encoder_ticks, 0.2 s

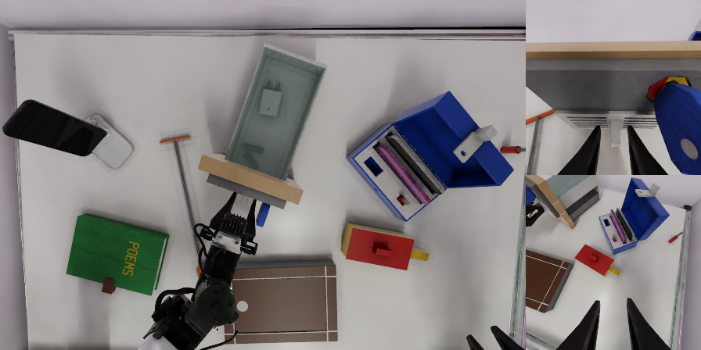R joints 14 50 45 -42 -4 -4, 253 -323 197, 63 23 -74, 34 -94 0, 36. L joints -44 125 66 37 -24 -9, 448 56 87, 89 -30 -34, -33 -94 -2, 34. Camera 537 8 599, -8 2 -100, 0 -100 -2
2204,2621,2557,1566,2002,1998,36,1545,3467,2795,2471,1772,1947,34

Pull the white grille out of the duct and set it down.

2204,2621,2557,1566,2002,1998,36,1545,3467,2796,2470,1772,1947,34
